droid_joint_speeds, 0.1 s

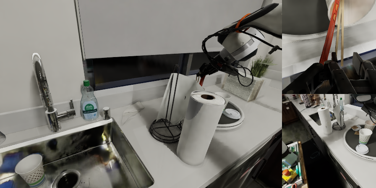R joints 3 36 -25 -85 63 137 -52, 811 -164 217, 59 26 -76, -4 95 29, 32. Camera 172 538 475, 82 -37 -43, -39 -92 5

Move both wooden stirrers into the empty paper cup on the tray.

[0.00, 0.08, 0.00, 0.11, -0.01, -0.01, 0.06, 0.63]
